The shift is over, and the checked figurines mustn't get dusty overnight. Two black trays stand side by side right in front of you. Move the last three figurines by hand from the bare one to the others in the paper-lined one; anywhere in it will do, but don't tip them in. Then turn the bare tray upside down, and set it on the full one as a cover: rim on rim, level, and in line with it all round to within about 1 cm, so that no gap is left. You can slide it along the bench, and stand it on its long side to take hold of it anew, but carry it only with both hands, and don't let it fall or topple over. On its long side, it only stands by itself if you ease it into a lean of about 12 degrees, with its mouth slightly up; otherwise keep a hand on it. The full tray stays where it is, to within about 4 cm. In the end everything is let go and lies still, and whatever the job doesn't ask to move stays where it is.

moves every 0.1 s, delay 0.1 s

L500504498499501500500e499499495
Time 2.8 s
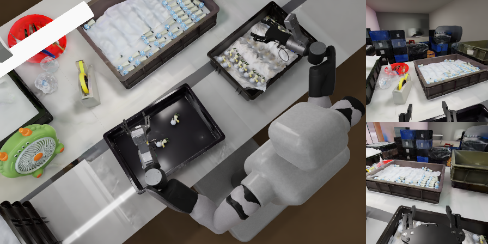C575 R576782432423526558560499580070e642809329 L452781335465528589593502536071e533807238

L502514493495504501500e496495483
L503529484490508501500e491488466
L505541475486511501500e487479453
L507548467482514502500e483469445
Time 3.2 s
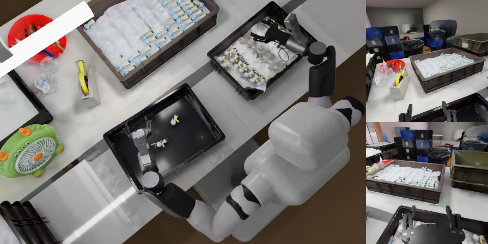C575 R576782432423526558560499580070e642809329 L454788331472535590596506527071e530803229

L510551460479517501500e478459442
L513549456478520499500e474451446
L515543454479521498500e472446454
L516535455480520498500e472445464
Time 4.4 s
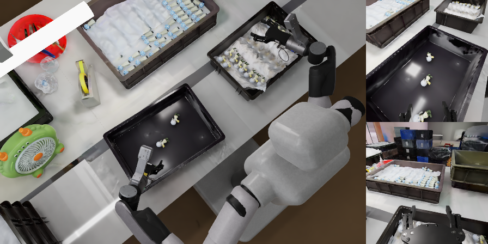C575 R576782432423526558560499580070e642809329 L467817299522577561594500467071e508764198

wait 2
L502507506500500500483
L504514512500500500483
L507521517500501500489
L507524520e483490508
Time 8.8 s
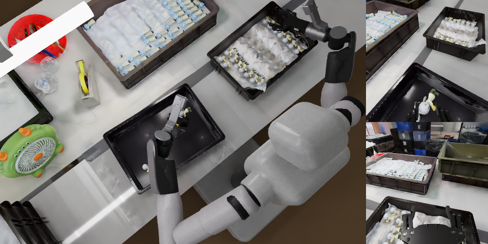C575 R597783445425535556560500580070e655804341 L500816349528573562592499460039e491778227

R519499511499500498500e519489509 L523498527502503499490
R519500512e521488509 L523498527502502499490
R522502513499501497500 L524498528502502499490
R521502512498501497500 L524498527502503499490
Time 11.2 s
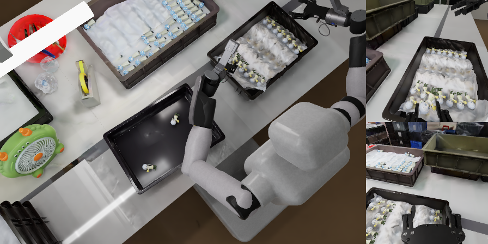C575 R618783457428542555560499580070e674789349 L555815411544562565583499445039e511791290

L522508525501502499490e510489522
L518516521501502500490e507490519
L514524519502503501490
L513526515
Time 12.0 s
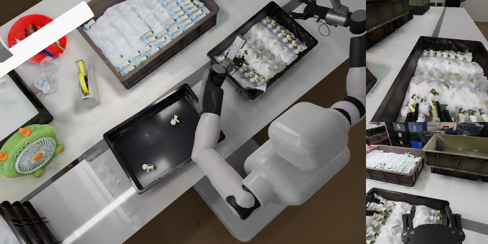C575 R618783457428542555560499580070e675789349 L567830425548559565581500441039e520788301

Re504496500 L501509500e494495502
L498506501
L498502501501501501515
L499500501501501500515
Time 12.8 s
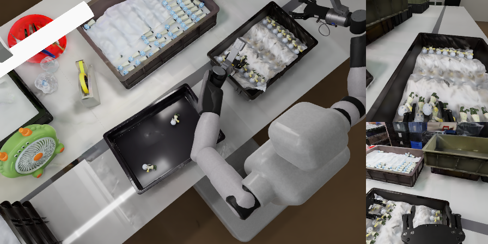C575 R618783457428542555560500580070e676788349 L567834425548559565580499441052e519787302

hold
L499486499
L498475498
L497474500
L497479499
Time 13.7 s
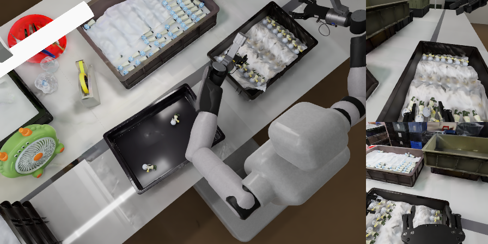C575 R618783458428542555560499580070e676788349 L566822423549559565581499441052e515785301

L499493499
L500493499
L499492500
L498492500
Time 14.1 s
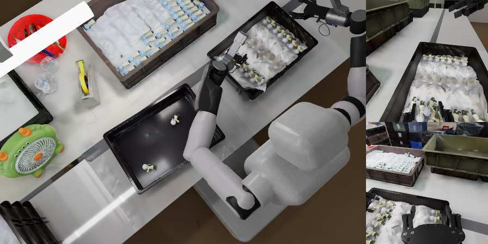C575 R618783458428542555560499580070e676788349 L566819423548559565580499440052e513783301

L499493500e493493501
L499496500e493494501
hold
hold
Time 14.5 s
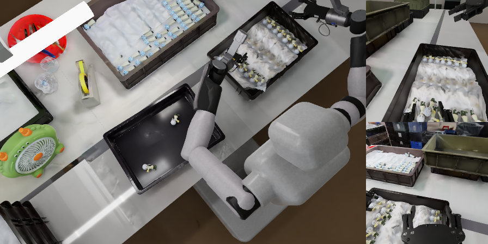C575 R618783458428542555560499580070e676788349 L566817423548559565581499441052e511782301

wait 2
L490500489500504502500
L480500477500507504500
L472501473499508506500
L474500472499508506500
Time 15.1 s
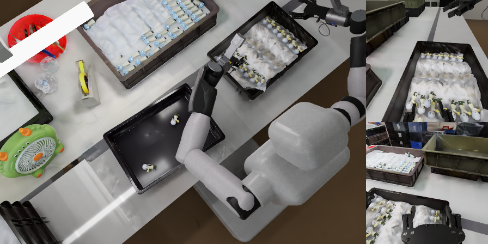C575 R618783458428542555560499580070e676788349 L560817415551562560575502434052e504780297

L476499475500507505500
L475500474499508505500
L475500473499508506500
L474499475500507506500
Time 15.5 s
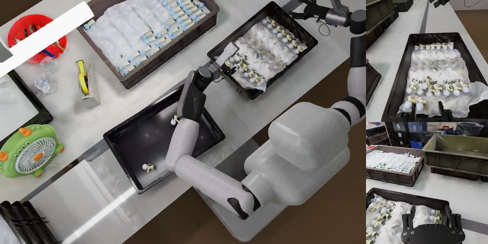C575 R618783458428542555560499580070e676788349 L552817406553565554568506427052e495776291

L476500474499508505500
L475501473499508505500
L475500475499508505500
L475500474499508505500
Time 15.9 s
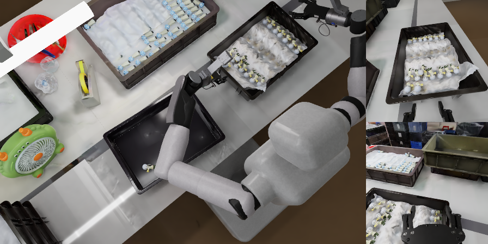C575 R618783458428542555560499580070e676788349 L542817395554570547558509419052e487771284

L474500474499508505500e488493481
L475500474499507505500e490495481
L476499475500507505500
L476500473499508505500
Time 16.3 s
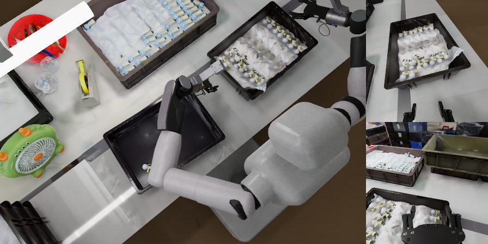C575 R618783458428542555560499580070e676788349 L533817384554574540547512413052e482767277

L475500474499507505500
L475500474499507505500
L475500473499508505500
L475500474499507505500
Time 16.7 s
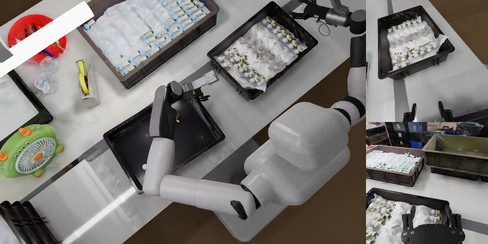C575 R618783458428542555560499580070e676788349 L523817373554578532536514408052e478763270

L475500474499507505500
L475500473499508505500
L476500475499507505500e492480486
L476500474499507505500e492478486
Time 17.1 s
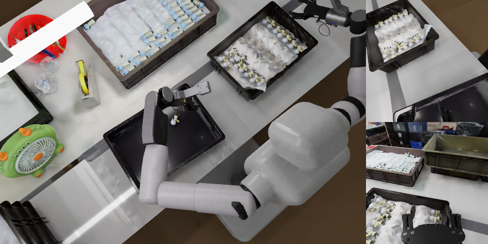C575 R618783458428542555560499580070e676788349 L514817362552582526524515404052e476758264

L473500473499508506500
L474500474499508505500
L475500474499507505500
L474500473499507505500
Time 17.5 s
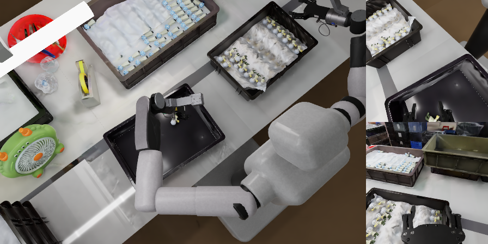C575 R618783458428542555560499580070e676788349 L504816352548586519511515402052e474752258

L476499474499507505500e497482487
L476500474499507505500e497480488
L473500473499508506500
L475500474499507505500
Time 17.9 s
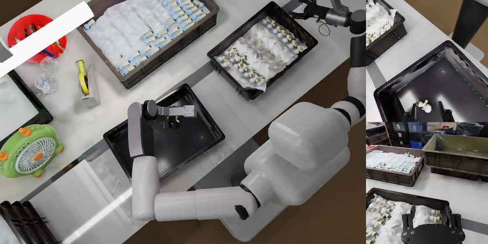C575 R618783458428542555560499580070e676788349 L495816341544589512498515401052e473746252

L475499474499507505500
L474499472498508505500e499475490
L474499474498507505500
L473499474499507506500
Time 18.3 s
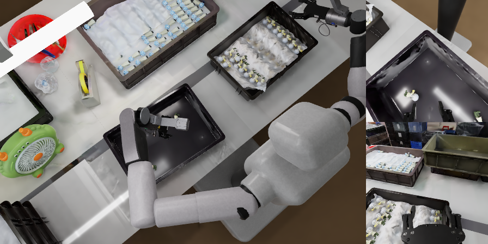C575 R618783458428542555560499580070e676788349 L485816330540592506486513402052e472739248

L473499473499507506500
L475499473499507505500
L475499473499507505500
L473500473499507505500
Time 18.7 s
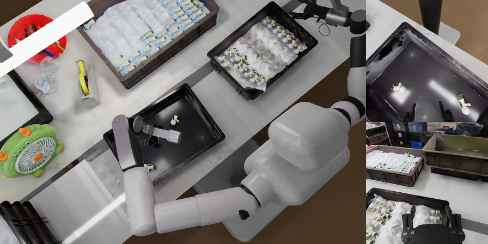C575 R618783458428542555560499580070e676788349 L474816318532595500472510404052e473734243

L474499474499507505500
L475500473499507505500
L475500473499507506500
L475501474499507505500
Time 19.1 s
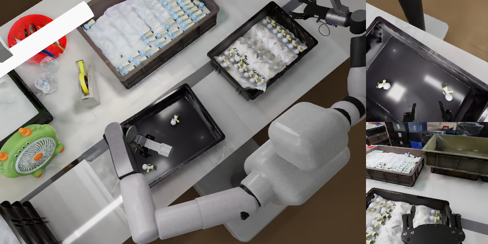C575 R618783458428542555560499580070e676788349 L465816308526596496462507408052e474731239

L478509476499508505500
L481517476499507505500
L486519479499506504500e501498496
L492512487499504502500e500493501
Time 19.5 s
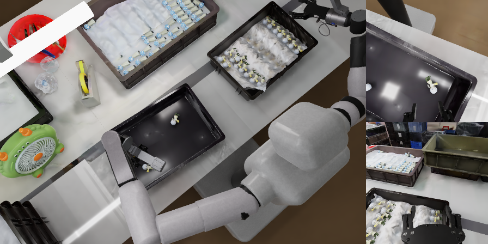C575 R618783458428542555560499580070e676788349 L457821299518598493452503413052e475731235

L497511493
L498514498499502501500
L500517497
L501514498499501501500
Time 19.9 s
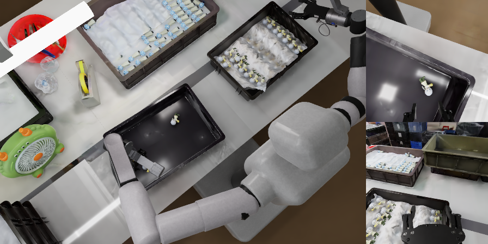C575 R618783458428542555560499580070e676788349 L455826296516598492448501414052e475731236

L500511498
L501508499
L500507499500501500500
L500507499
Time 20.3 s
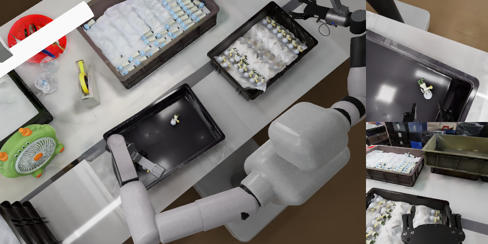C575 R618783458428542555560499580070e676788349 L456830295516598491448500415052e475732236

L500507499
L500508499500501501500
L499505500
hold
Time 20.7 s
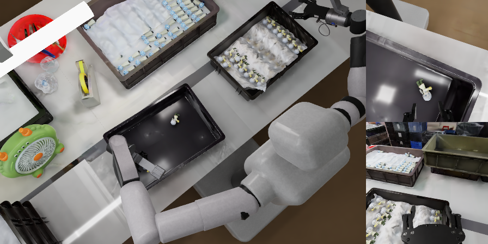C575 R618783458428542555560499580070e676788349 L455833295515598491446500416052e475733237

hold
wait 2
L501509499
L503517498
L504523496
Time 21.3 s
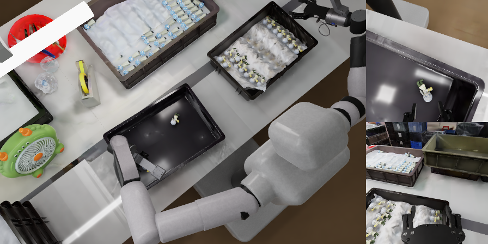C575 R618783458428542555560499580070e676788349 L456835295514599491446500416052e474734237

L504524496
L504520496
L503516497
L501508499499500500460
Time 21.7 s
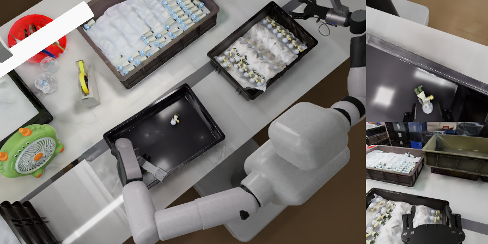C575 R618783458428542555560499580070e676788349 L457843294515599491446500416052e474736238

L500503499499500500460
L500500500500500500460
L500501498500500500474
L500501498500500500476
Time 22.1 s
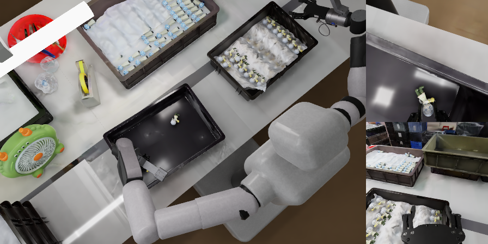C575 R618783458428542555560499580070e676788349 L457844294515599491447500416025e474737239

L501501498499500500476
L501501498499500500476
L502485499
L503468500
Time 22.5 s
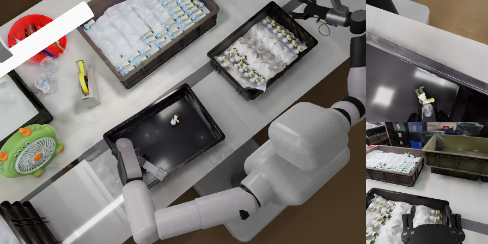C575 R618783458428542555560499580070e676788349 L458844294515598491447500415024e474736238

L501455504
L501450505
L501448505
L500448505
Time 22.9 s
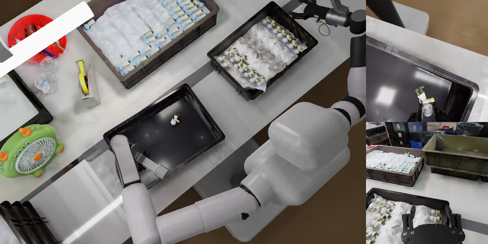C575 R618783458428542555560499580070e676788349 L459826294515598490447499415024e475732234

L499469504
L498489503
hold
hold
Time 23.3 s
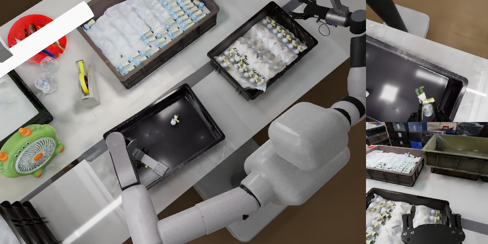C575 R618783458428542555560499580070e676788349 L459816295515598491447500415024e476729232

hold
L509500508500497499490
L518500517501494497490
L524500523501494496490
L525500524500493496490
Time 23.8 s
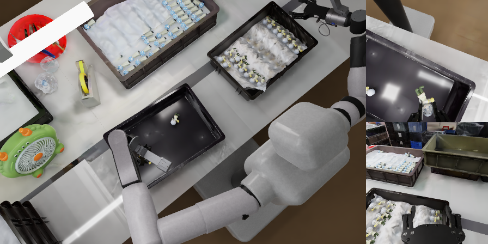C575 R618783458428542555560499580070e676788349 L465816301519598493453503412023e476728234

L524500524500493496490
L524501524501493496490e497491516
L525501525501493496490e498491517
L524500523500493497490
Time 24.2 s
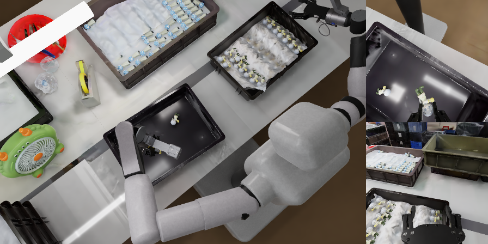C575 R618783458428542555560499580070e676788349 L474816310525597496463506407023e475726239

L525500525500493496490
L526500525500493496490
L525500525501493496490
L526500525501492496490
